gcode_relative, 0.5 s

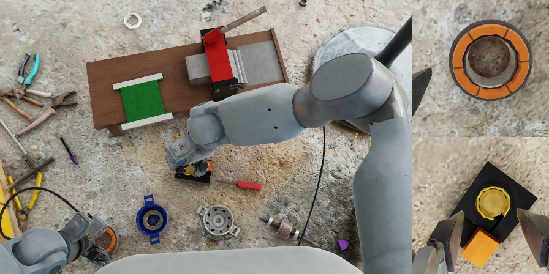R 365 37 72, -7 18 -98, 90 44 1, 50. L 177 291 69, 13 -13 -98, -70 -71 0, 101. Camera 104 7 1197, 29 -2 -96, -5 -100 0

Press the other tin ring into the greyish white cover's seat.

T1 G91 G1 X4.7 Y2.8 Z0.8 A-0.2 B0.3 C1.3 S49.6
T2 G91 G1 X0.0 Y0.0 Z0.0 A0.0 B0.0 C0.0 S101.0
